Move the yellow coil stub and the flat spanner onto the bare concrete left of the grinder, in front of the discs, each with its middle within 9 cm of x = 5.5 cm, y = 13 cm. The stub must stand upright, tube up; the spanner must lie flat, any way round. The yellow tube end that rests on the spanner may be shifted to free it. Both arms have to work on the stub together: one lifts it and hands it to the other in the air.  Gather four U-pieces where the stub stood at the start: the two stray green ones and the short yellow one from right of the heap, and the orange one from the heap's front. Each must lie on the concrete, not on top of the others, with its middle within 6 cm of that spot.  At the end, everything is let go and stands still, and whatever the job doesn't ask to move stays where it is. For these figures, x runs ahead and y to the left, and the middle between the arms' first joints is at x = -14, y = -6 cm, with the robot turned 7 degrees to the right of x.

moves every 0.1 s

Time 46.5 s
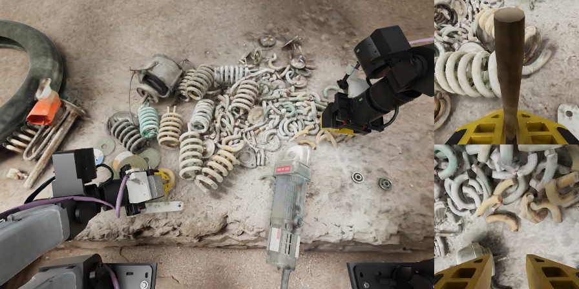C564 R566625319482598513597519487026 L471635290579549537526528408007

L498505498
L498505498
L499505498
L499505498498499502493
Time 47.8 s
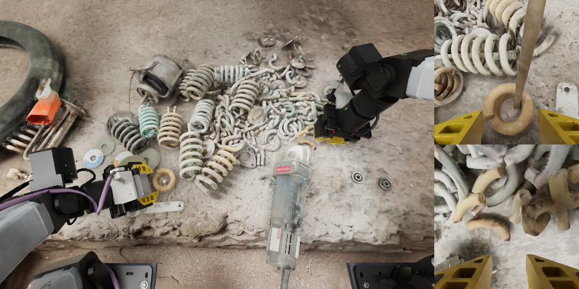C564 R566637317486599500598514485026 L463632289574554541530528409044

R494521501495497498500 L498467487501506495500
R494516502496498498500 L502469487501506495500
R495509504 L504475491501505495500
R494507505 L503476495502503495500
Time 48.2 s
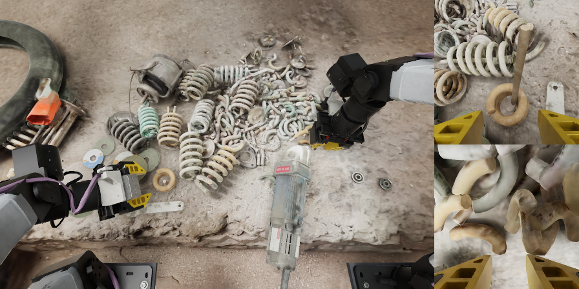C564 R566643316488599494598511485026 L461627286575554537527526407044

R494505506500498499500 L503477497502502495500
R494506506 L501476499503502495500
R495508504499498499500 L501475501504502496500
R495507504499498499500 L501476501504501496500
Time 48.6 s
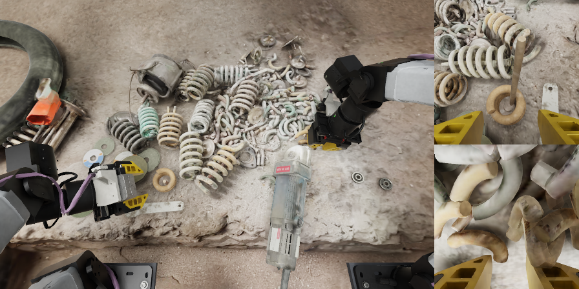C564 R566645316488599493598511486026 L461624285576555536526525407044

R495506504499498499500 L501477500504501495500
R495506504 L501478500504501495500
R495505504 L502480501504501496500
R496504504 L503483502504501496500
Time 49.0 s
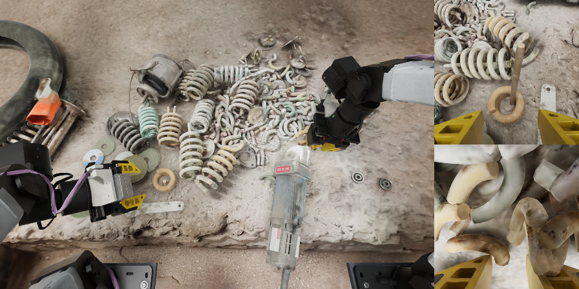C564 R565645316488599492598511486026 L460622284576554536526525407044

R496504504 L503485503504501496500
R496504504 L503485503504501496500
R496502504 L502485504505501496500
R496502504 L502485504505501496500
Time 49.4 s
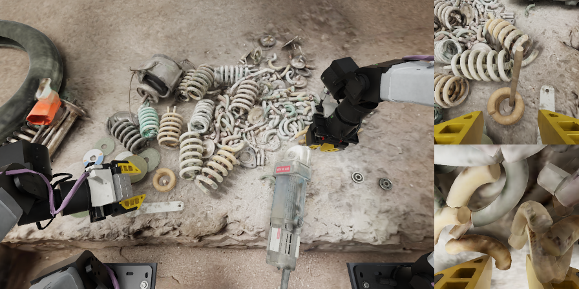C564 R565646316488599492598511486026 L460620284577553536526525407044

R497501504 L502487504504500496500
R498500503 L502492502502500497500
L501496500
hold
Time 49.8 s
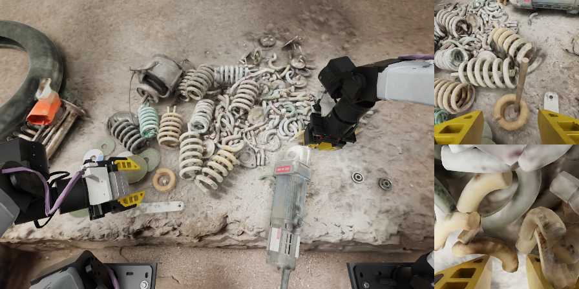C564 R564646317488599492599511487026 L461618285578550537526527407044

hold
hold
hold
R501500499499500499474
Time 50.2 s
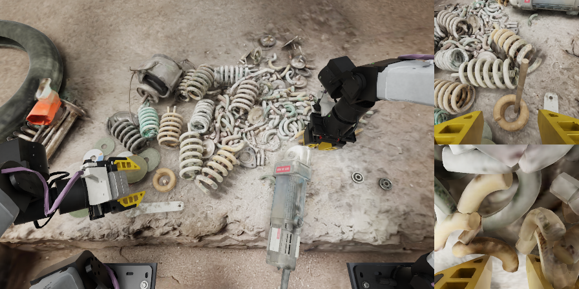C564 R564646317488599492599511487019 L461618285579550537526527407044

R501500499499500499474
R501500499499500499488
R501500499499500500488
R501500499499500500488
hold
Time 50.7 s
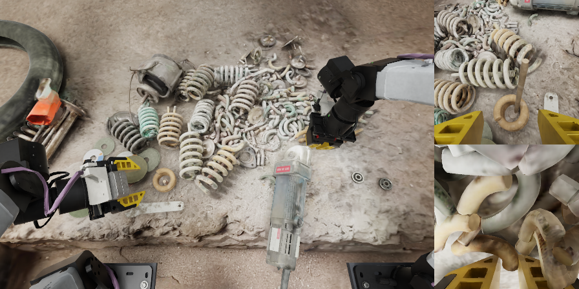C564 R564646318489599492599510487013 L461618285578550537526527407044

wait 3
R504492496502501501490
R507483493504502501490
R512472488506503502490
R515461486509504503490
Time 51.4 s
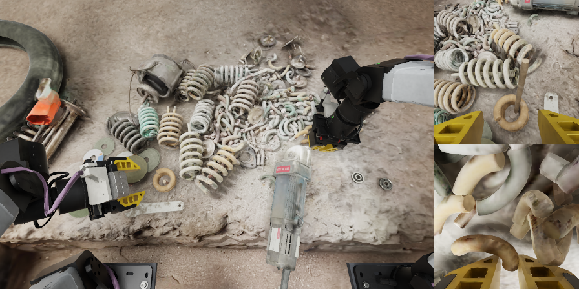C564 R566643315488599494599511487013 L461618285578550537526527407044

R525463487509504503490
R532471487508503502490
R532486478506500502490
R527496469505496502490
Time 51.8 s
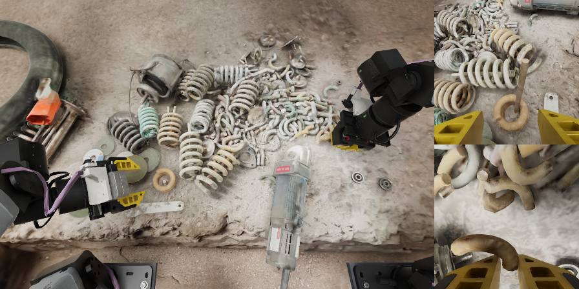C564 R575635310486599501598514484012 L461618285578550537526527407044

R510499462507492502490
R496498464510490503490
R488496468512491503490
R484496471511492503490
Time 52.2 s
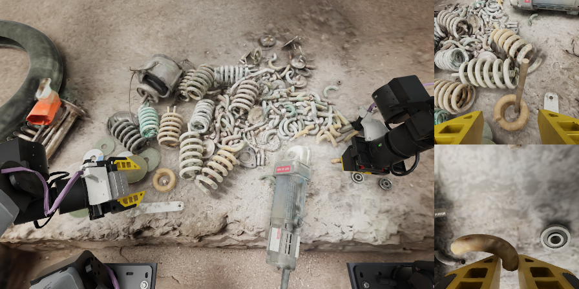C564 R576635296486599504599515493012 L461618285578550537526527407044

R485497474509494503490
R487499475507496503490
R489507480501499501490
R492514485497501500490
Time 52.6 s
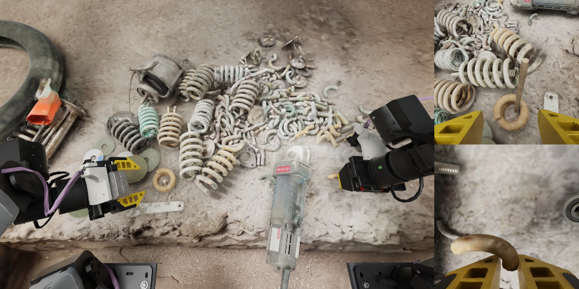C564 R572635288484599506599516501012 L461618285578550537526527407044

R495513492496502499490
R498516495495503498490
R499515498495502498490
R499515500495502498490
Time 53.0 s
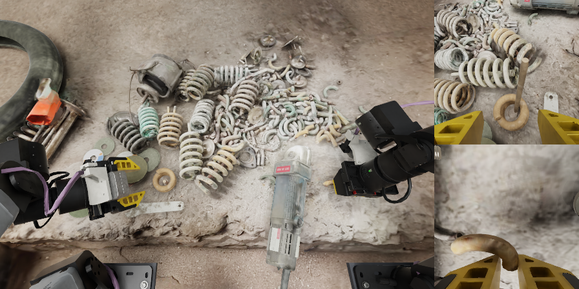C564 R572640285487599498599513500012 L461618285578550537526527407044

R499512501496502499490
R498508504498502500490
R497506506499502500490
R497506507499502500490
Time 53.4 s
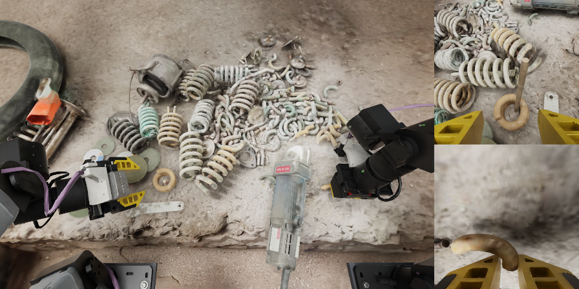C564 R572644285490599491599510499012 L461618285578550537526527407044

R497506507499502500490
R497504505
R497501505
R497498505502502501490
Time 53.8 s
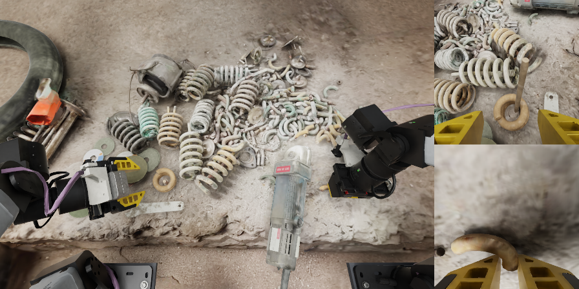C564 R572646285491599488600509499012 L461618285578550537526527407044

R497498505503502501490
R497498505502502501490
R498499504
R498499503
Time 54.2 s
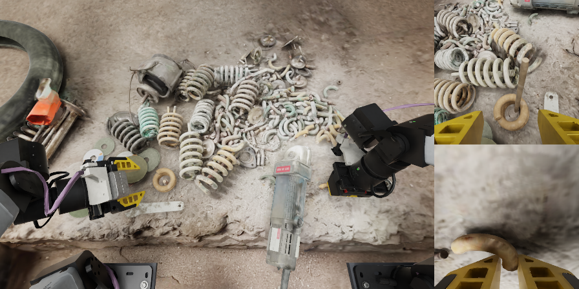C564 R572646286490599490599510497012 L461618285578550537526527407044

R499499502
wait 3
R500500500
R500501500
R500501500501500500515
R500501500501500500515
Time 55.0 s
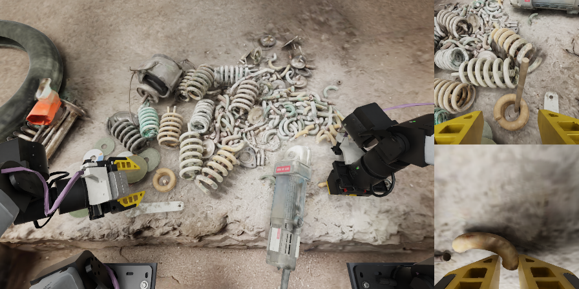C564 R572646286490599491599510497019 L461618285578550537526527407044

R500501499500500500513
R500501498
R501501497
R501501498
R501488499507500502500
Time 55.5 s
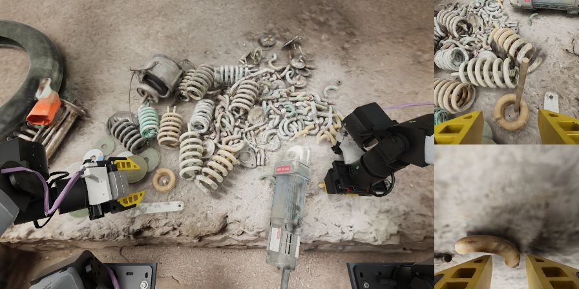C564 R572646287490599491599510497026 L461618285578550537526527407044

R501474501514500505500
R503464505520502506500
R505462508521505506500
R513474514515510502500
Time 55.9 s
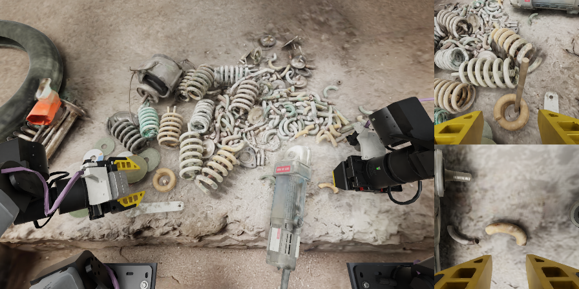C564 R571633290481597515598519499026 L461618285578550537526527407044

R519484520510516498500
R524495528504521495523
R524497536503523493523
R525497544504524493512
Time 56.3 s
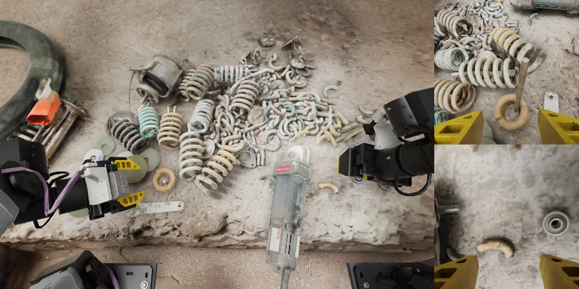C564 R577631296488597521597516481048 L461618285578550537526527407044

R525497546505524493500
R526497546506525493500
R526497546505525492500
R527498546506525492500
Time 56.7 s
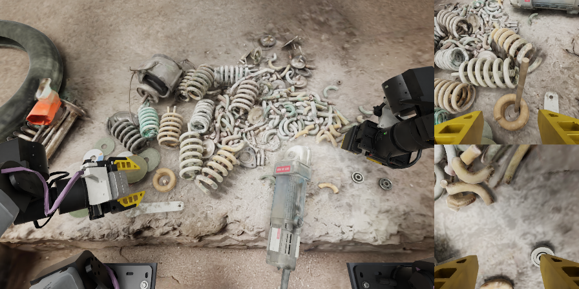C564 R583631308500597524591510460048 L461618285578550537526527407044

R528498545506525492500
R529500544506524492500
R529501544507523493500
R522500532506517494500
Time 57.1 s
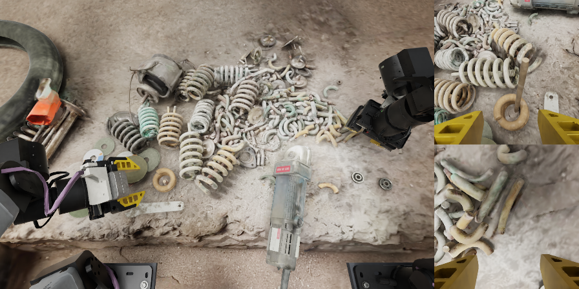C564 R589631319510596526582507443048 L461618285578550537526527407044

R521501529506515495500
R519501527506513495500
R520502530506513495500
R517502523505510495500
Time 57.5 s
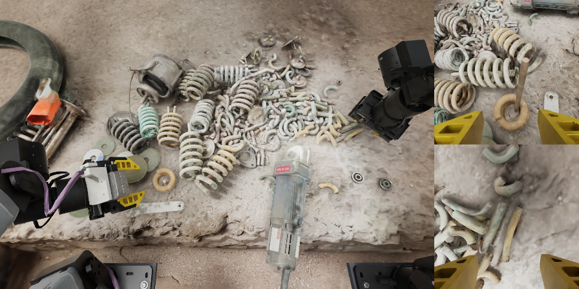C564 R593632327516595528574507433048 L461618285578550537526527407044

R515501520504509496500
R514501518504508496500
R515502519504507496500
R514503517504507496500
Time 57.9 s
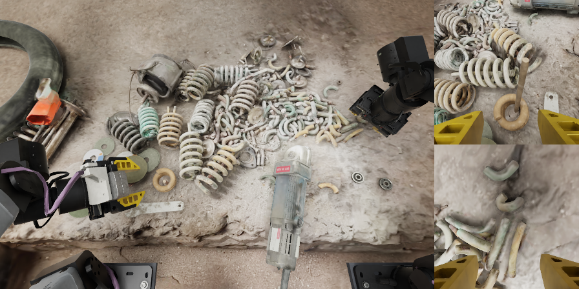C564 R595632330519594529570508429048 L461618285578550537526527407044

R514503516504506496500
R513502516504506496500
R513501516504506496500
R513501515503505497500
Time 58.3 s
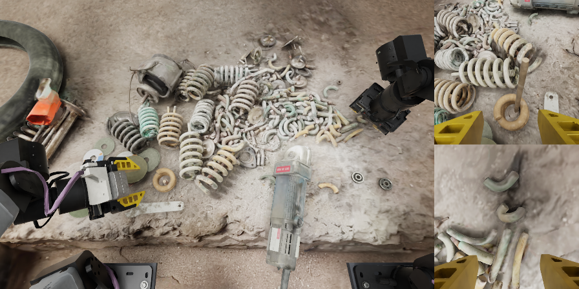C564 R596633333521593530568508427048 L461618285578550537526527407044

R512501513503504497500
R510501510502504497500
R509501508502503497500
R508501507502503497500
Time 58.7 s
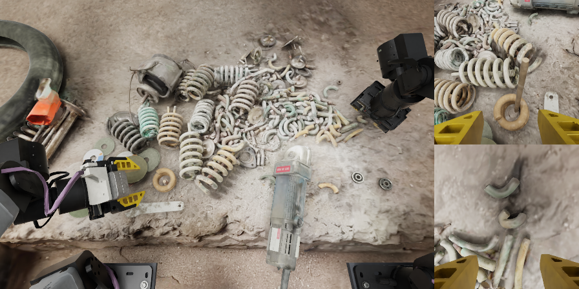C564 R597633334522592531567509426048 L461618285578550537526527407044

R508501507501502497500
R508501507501502497500
R507501506501502498500
R505501504
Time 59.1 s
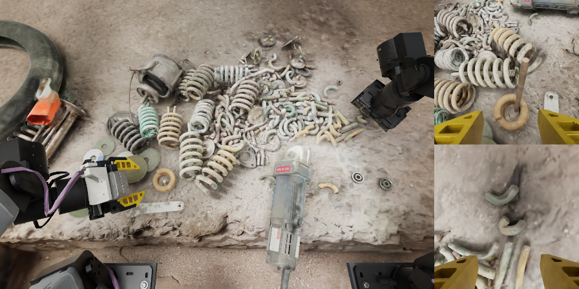C564 R599633335524592531566508425048 L461618285578550537526527407044

R503500502
hold
hold
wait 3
R502512502497502500500
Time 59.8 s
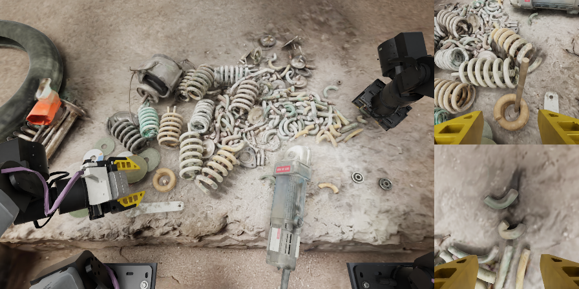C564 R599633336525592532565508425048 L461618285578550537526527407044

R505521505495503500500
R505521504495503500500
R505520502496503500500
R504515502497502500500
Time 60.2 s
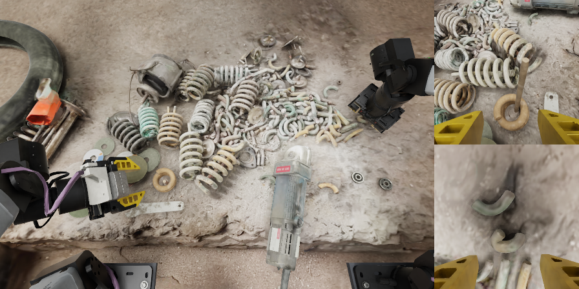C564 R601640337526593526563504423048 L461618285578550537526527407044

R504514504497502500500
R503511503
R503510501
R502507500498501500500
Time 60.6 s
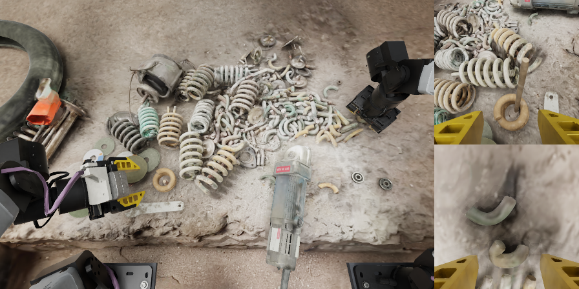C564 R602644338526594523562502422048 L461618285578550537526527407044

R502508501
R502510500497501500500
R502510499497501500500
R503510499497501500500
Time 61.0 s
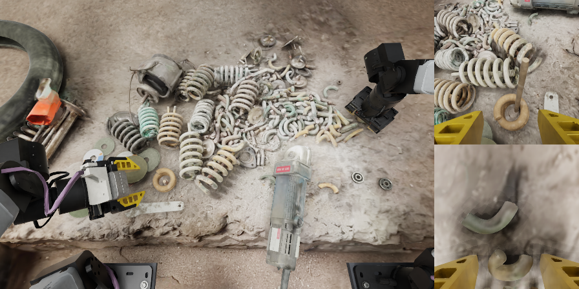C564 R603647339527594521561500421048 L461618285578550537526527407044

R502506498
R501504498
R500503497
R500503497
R500503497
R500503496
R500503496
R500503496
R500503496
R500503496
R500503496
R500503496
R500503497
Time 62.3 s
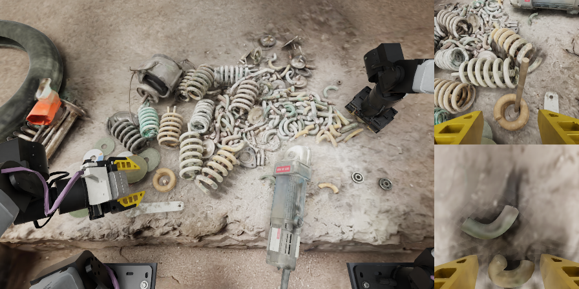C564 R603647340527594521561500421048 L461618285578550537526527407044

R500503497498500500460
R500503497498500500460
R499503498499499501470
R499503498499499501471
